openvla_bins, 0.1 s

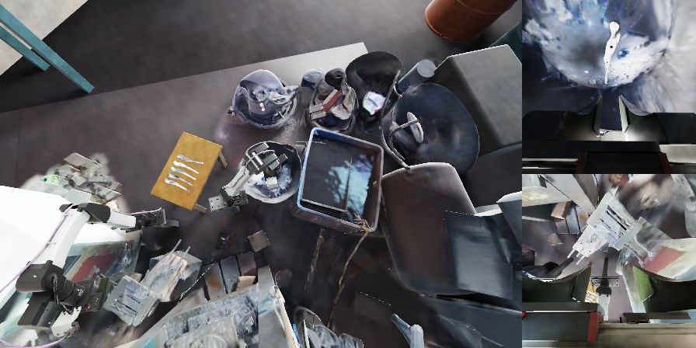R -604 439 796, 10 69 72, -97 22 -7, 87. L 47 -29 1411, -6 23 97, -98 18 -10, 34. Camera 1477, 1 -27 -96

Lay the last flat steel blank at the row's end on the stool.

128 128 128 128 128 128 255 127 130 137 128 127 128 99
